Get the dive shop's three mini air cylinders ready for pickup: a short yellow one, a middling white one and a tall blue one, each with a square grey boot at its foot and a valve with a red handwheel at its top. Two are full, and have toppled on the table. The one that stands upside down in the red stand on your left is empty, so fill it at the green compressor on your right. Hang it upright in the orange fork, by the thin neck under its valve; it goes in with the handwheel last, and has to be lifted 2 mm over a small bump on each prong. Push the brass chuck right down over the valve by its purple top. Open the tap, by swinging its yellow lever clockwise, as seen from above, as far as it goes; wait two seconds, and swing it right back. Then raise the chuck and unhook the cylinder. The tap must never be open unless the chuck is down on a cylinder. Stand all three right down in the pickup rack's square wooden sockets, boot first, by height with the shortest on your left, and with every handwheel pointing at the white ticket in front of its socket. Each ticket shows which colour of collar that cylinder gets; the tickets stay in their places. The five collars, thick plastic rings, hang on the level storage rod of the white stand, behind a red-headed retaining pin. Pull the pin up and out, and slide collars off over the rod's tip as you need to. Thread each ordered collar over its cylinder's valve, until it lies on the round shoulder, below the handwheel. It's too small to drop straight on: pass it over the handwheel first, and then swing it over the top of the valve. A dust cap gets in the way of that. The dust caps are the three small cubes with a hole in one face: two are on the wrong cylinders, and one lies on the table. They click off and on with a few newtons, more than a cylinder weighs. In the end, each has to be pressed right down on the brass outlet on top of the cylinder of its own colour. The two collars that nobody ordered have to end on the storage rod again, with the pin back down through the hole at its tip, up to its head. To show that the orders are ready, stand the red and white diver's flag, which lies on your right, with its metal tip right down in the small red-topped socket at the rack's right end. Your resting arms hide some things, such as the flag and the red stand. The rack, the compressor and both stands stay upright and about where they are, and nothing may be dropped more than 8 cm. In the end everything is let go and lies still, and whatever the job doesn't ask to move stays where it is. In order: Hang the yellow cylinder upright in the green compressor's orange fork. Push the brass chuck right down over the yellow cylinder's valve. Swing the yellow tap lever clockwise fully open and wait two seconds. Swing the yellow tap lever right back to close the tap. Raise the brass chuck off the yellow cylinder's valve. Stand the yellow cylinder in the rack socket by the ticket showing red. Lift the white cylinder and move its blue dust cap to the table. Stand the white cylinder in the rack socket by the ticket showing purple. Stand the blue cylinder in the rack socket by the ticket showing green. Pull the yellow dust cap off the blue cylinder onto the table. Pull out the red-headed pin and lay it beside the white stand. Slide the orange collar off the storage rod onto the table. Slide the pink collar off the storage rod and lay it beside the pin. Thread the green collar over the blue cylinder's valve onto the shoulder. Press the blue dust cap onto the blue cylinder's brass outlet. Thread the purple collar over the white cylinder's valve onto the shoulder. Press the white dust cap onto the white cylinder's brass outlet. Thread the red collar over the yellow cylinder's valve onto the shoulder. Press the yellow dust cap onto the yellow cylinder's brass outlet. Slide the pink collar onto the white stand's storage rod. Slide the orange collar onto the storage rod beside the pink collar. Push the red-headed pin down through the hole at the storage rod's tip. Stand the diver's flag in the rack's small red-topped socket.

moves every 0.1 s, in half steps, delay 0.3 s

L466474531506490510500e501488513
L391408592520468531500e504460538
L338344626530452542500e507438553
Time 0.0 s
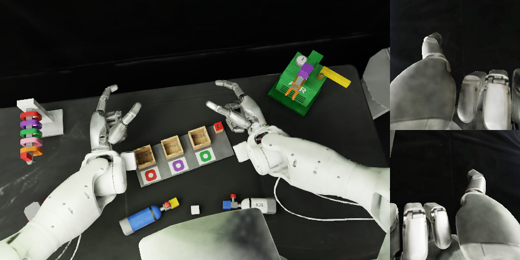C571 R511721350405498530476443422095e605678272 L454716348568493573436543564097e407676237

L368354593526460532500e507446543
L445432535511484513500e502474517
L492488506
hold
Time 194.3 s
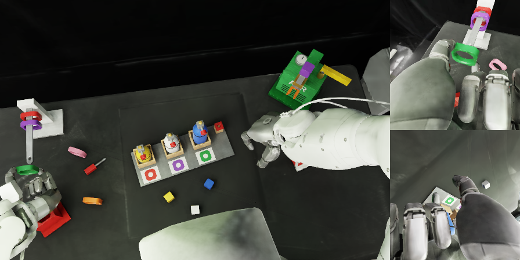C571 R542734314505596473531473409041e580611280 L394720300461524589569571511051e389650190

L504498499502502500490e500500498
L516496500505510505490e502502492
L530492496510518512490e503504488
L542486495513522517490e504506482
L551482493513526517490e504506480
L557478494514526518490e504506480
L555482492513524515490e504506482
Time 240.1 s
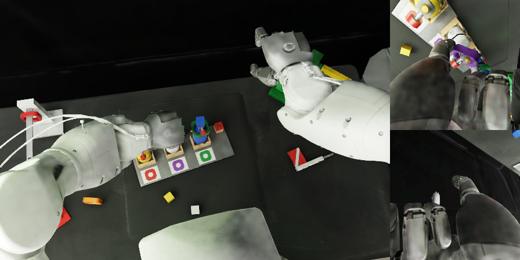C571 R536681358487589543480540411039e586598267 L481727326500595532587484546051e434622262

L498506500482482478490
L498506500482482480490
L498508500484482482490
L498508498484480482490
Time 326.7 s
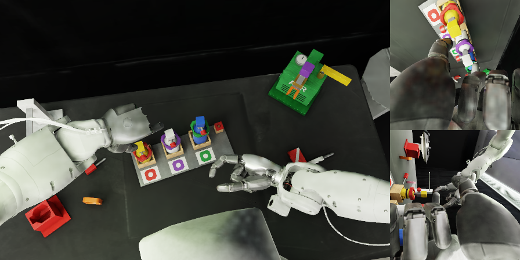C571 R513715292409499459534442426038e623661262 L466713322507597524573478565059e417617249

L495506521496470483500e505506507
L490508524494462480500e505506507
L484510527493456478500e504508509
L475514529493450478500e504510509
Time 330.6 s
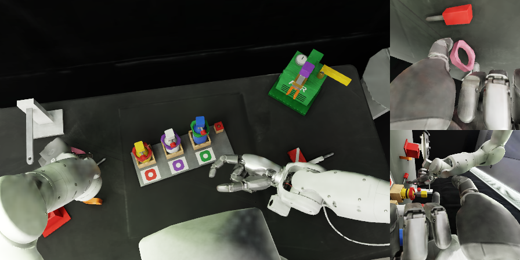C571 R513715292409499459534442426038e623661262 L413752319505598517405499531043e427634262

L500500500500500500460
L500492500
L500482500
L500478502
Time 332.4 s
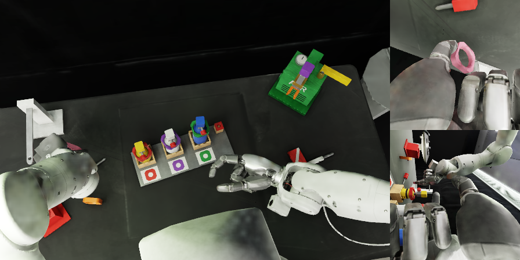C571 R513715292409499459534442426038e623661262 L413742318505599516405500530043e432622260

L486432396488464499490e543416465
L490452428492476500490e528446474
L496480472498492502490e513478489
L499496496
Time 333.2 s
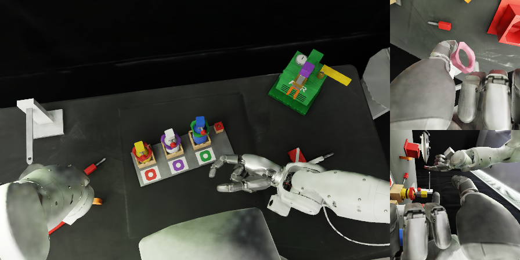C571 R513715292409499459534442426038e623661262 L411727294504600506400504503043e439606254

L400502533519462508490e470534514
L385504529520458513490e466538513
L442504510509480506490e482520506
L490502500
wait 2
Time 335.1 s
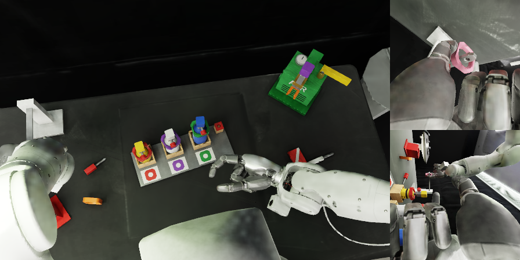C571 R513715292409499459534442426038e623661262 L392727311496598517402499481043e439615260

L499500514
L499500512
L499500512
L497502512
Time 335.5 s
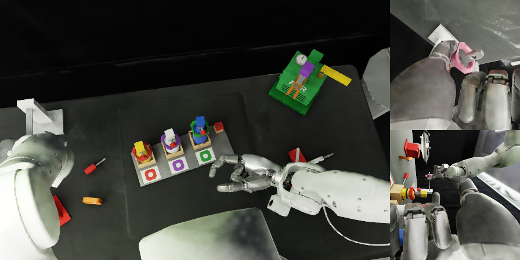C571 R513715292409499459534442426038e623661262 L392727314496598517402499481043e439616261

L499502506
L501500504e511504505
L501500506e513506507
L498500508
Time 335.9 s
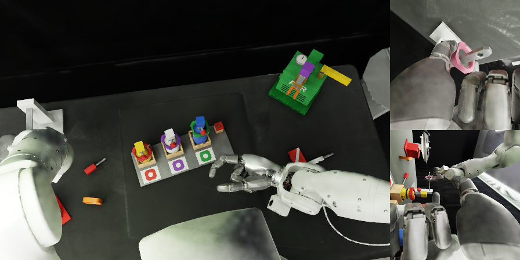C571 R513715292409499459534442426038e623661262 L391727316496598517402499481043e440617262

L498502508
L499502506
L499500506
L499500506
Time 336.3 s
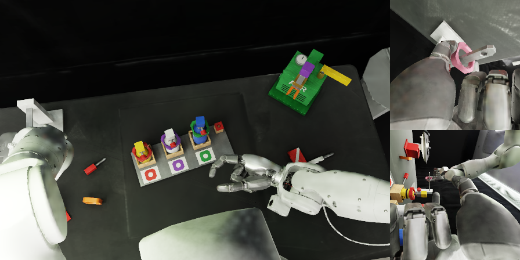C571 R513715292409499459534442426038e623661262 L391727317496598517402499481043e441618262

L499504504
L500506502500500502490
L500506502
L500506502
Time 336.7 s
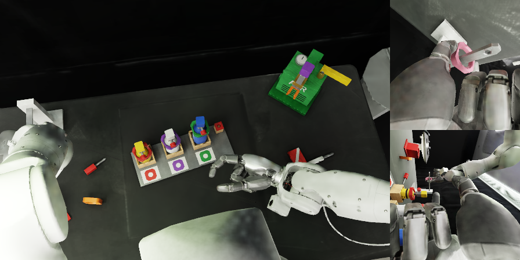C571 R513715292409499459534442426038e623661262 L391727319495598517402499481043e441619263

L500506502
L499506504
L499506504
hold
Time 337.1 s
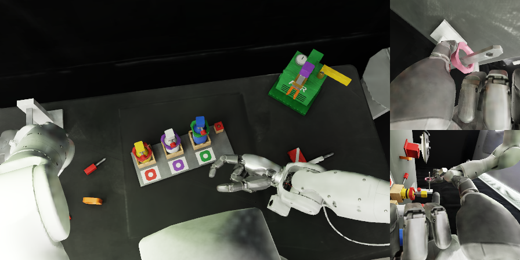C571 R513715292409499459534442426038e623661262 L391729319495598517402498481043e441620263

hold
hold
hold
L500500500500500500521
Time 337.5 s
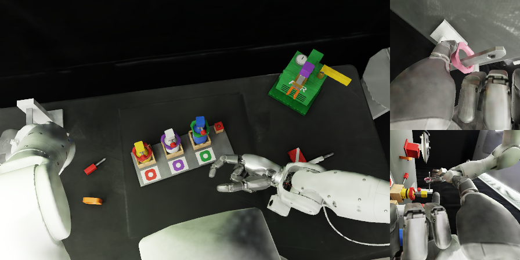C571 R513715292409499459534442426038e623661262 L391729320495598517402498481043e441621264

L500500500500500500521
L500500500500500500519
hold
hold
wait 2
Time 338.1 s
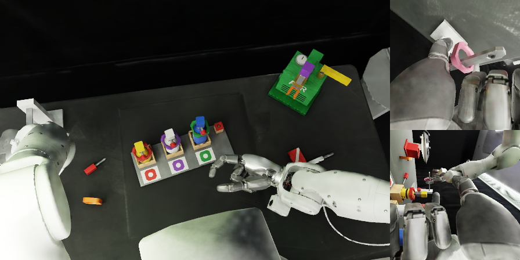C571 R513715292409499459534442426038e623661262 L391729320495598517402498481059e441621263

L500490498
L501480496
L501476496
L501476496
L501476496
L501476496
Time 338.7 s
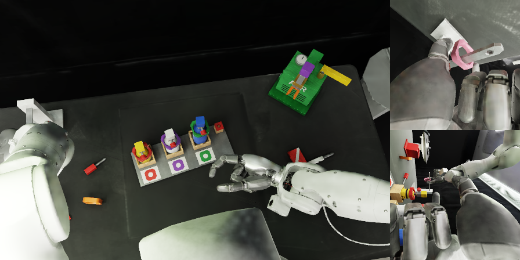C571 R513715292409499459534442426038e623661262 L391726319495598517402498481059e442618263

L500486498
L500496502
hold
hold
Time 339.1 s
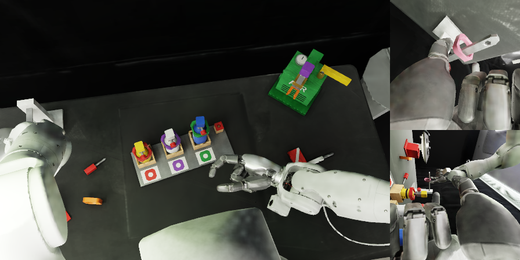C571 R513715292409499459534442426038e623661262 L391722318495598517402498481059e442615261

hold
L534488514506506501500e519488498
L594468536513516505500e556470496
L602464537513518505500e562470496
L551482518505510503500e531486497
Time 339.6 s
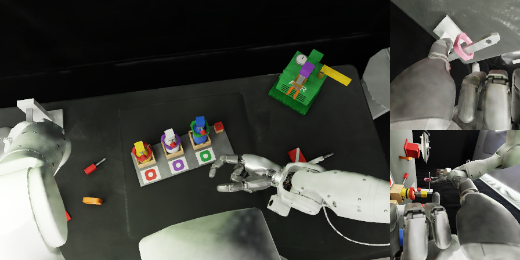C571 R513715292409499459534442426038e623661262 L394721319495598519402498482059e445614261

L509494504
hold
hold
hold
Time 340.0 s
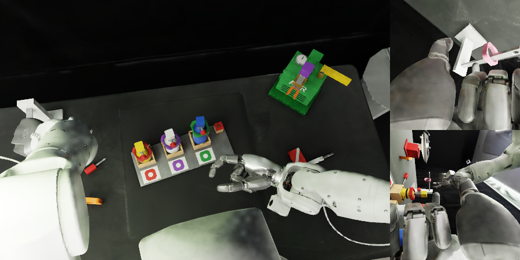C571 R513715292409499459534442426038e623661262 L406717324494597525401497490059e452610261

hold
L511516486498502500500e502504502
L539556447490506498500e510510508
L568594400480512496500e520520513
L582606363474516496500e525524516
L579594348474518498500e526524514
L564566363476516499500e522522511
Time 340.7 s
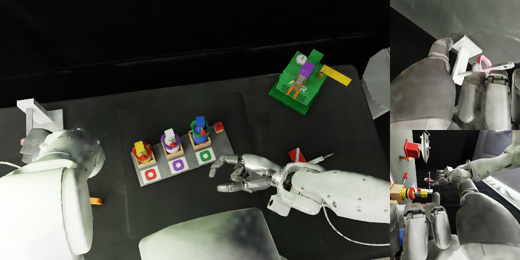C571 R513715292409499459534442426038e623661262 L417731308497599515400498497059e455613262

L541536411484510498500e515514507
L516512467494504499500e507506504
L503502495
hold
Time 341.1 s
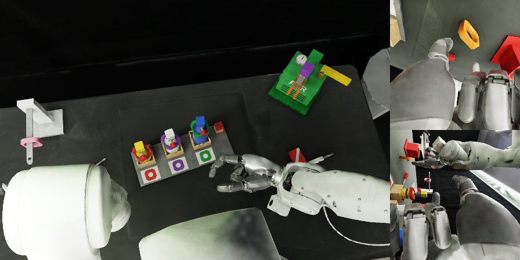C571 R513715292409499459534442426038e623661262 L428743285499600501400499506059e458616264

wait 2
L500510500
L500520500
L498524500e464522506
L498524500e457522507
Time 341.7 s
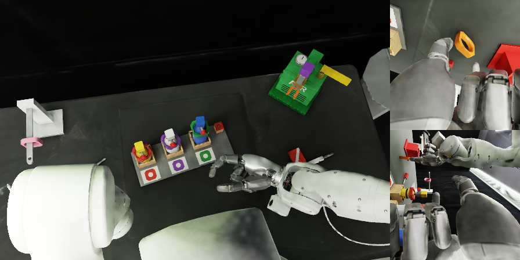C571 R513715292409499459534442426038e623661262 L428744284500600500400500506059e457618265

L498524498
L500522500
L500512500
L500508500
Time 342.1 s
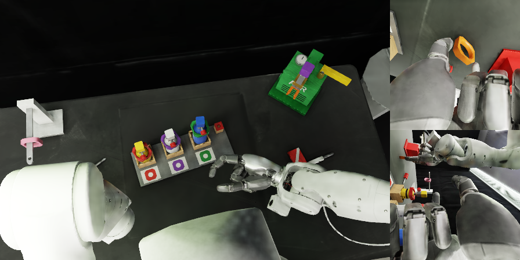C571 R513715292409499459534442426038e623661262 L428749284499600500400499506059e453622266

L500510500e479510501
L500508500502500500460e480508500
L498502500502498500460
L498500500500500500460
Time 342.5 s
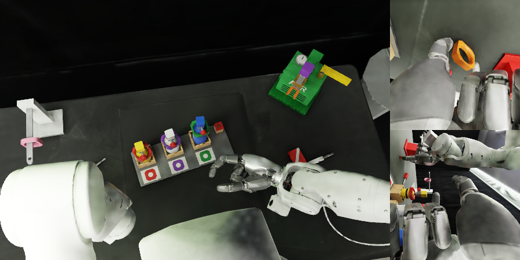C571 R513715292409499459534442426038e623661262 L428751284499600500400499507059e452624267

L500500500500500500460
L500500500500500500460
L500492500
L500482500
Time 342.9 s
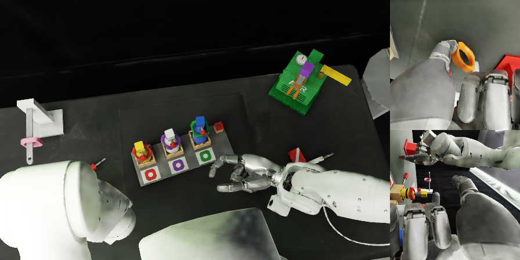C571 R513715292409499459534442426038e623661262 L428751284499600501400499506043e450625267

L500478500
L500480502
L500480502
L500478500
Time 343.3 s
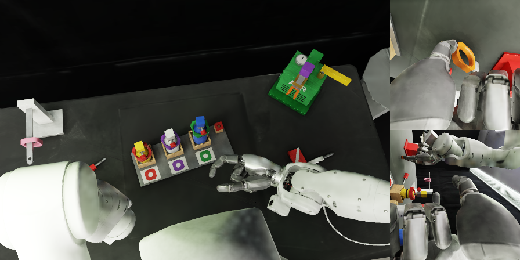C571 R513715292409499459534442426038e623661262 L428749284499600501400499506043e450622266

L500478500e488480489
L500480502e486480489
L500488502
hold
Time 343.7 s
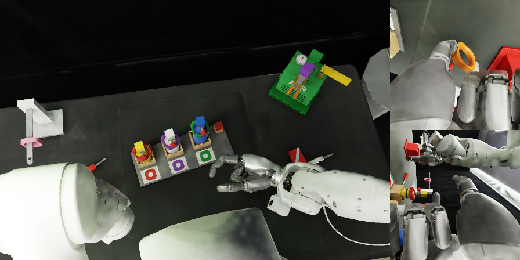C571 R513715292409499459534442426038e623661262 L428744284499600501400499507043e451618264

hold
hold
L483494511500496500490e495496497
L439476535500484500490e482484490
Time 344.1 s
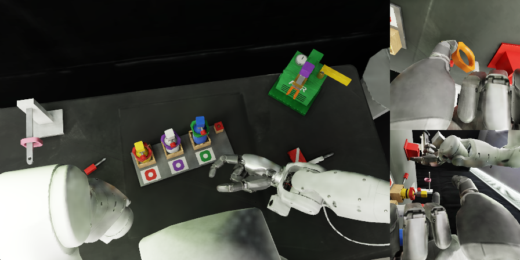C571 R513715292409499459534442426038e623661262 L428743285499600501400499506043e449616263

L391452557500474500490e471474481
L366430558500472500490e469468475
L373426543500476500490e471470475
L415446524500484502490e481482483
L466478507500494502490e493492494
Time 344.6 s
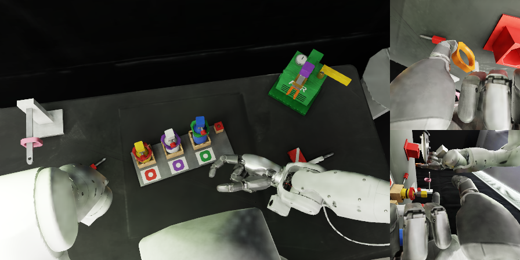C571 R513715292409499459534442426038e623661262 L408733294499600500400499490043e445612260

L496496501
hold
hold
hold
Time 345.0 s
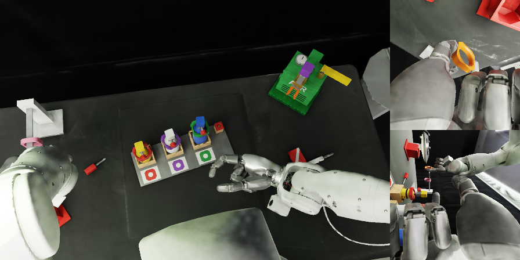C571 R513715292409499459534442426038e623661262 L397727297499600500401499484043e442610258

L490500506
L481500512
L482500516
L487500520
L491502523e513514513
L493502523e517514514
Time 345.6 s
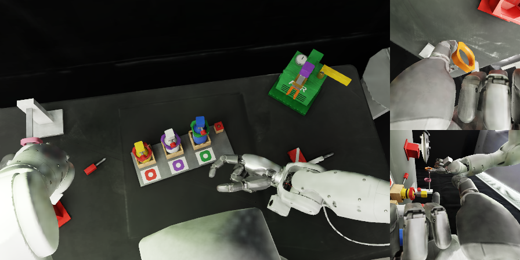C571 R513715292409499459534442426038e623661262 L395726300499600500401499484043e442611259

L499500514
L497500512
L496500516
L496500516
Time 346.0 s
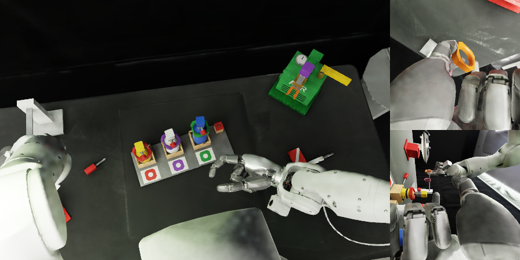C571 R513715292409499459534442426038e623661262 L393726304499600500401499484043e443613260

L499500514
L499502514
L497502512
L498500510e513508507
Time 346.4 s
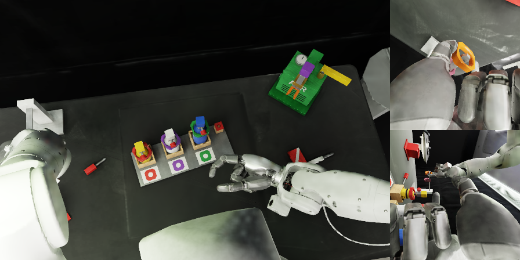C571 R513715292409499459534442426038e623661262 L393726307499600500401499484043e444615261

L499500506e513506507
L501500506
L498500508
L498500508
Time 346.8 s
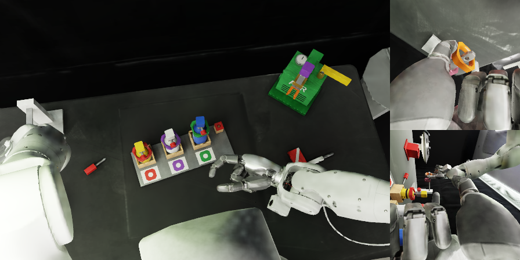C571 R513715292409499459534442426038e623661262 L392726310499600500401499484043e444616262

L498500508
L499500506
L499502506
L499502506
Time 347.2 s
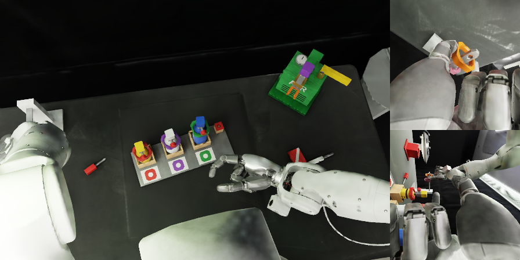C571 R513715292409499459534442426038e623661262 L392726311499600500401499484043e445617263

L499502504
L500504502
L500506502
L499506504
